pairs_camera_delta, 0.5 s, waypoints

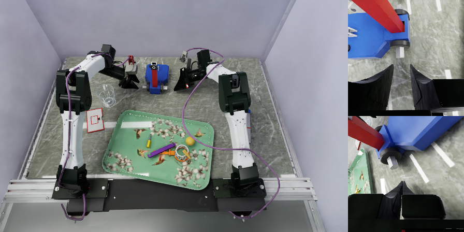R 9 -144 1084, -89 16 43, 39 -22 90, 0. L -182 -159 1057, 84 26 47, -7 92 -38, 32. Camera 878, 1 -53 -85

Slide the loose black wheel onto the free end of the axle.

R: position x=+1 y=-3 z=-6 rotation rx=+0.7 ry=+0.0 rz=+0.1 | L: position x=-4 y=-3 z=-1 rotation rx=+0.3 ry=+1.0 rz=-0.6 grip=+1
